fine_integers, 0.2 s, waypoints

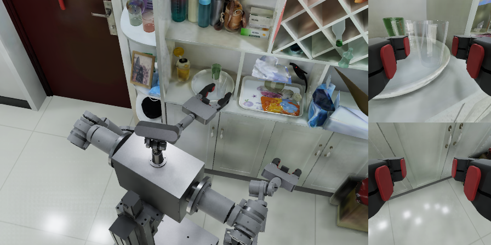R 715 -414 -523, 76 -2 -65, -3 -100 0, 106. L 889 138 -373, 98 -9 -17, -10 -99 -4, 99. Base. Head 22 28. Camera -462 -468 1315, 49 32 -81, 54 -84 0
71462,-41403,-52275,28422,-339,13046,10600,88920,13777,-37268,23743,-1570,20063,9864,0,0,0,3835,4889

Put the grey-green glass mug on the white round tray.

71465,-41404,-52272,28425,-339,13054,10600,88920,13777,-37268,23746,-1579,20064,10600,0,0,-3,3819,4877
